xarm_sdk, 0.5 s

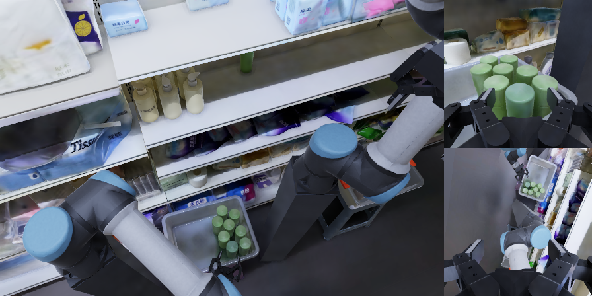R -196 -268 602, 10 -2 -99, 96 27 9, 85. L -70 -61 -458, 76 -57 -31, -60 -80 0, 70. Camera -327 66 939, 49 -17 -85, -34 -94 0
right.set_servo_cartesian([-195.6, -267.8, 601.8, 174.7, 2.8, 105.3])
right.set_gripper_position(850)
left.set_servo_cartesian([-69.6, -61.2, -458.5, 179.3, -72.0, -36.1])
left.set_gripper_position(696)

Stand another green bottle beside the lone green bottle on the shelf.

right.set_servo_cartesian([-195.6, -267.7, 602.0, 174.8, 2.8, 105.3])
left.set_servo_cartesian([-62.8, -64.4, -473.7, 179.9, -72.1, -36.7])
left.set_gripper_position(698)
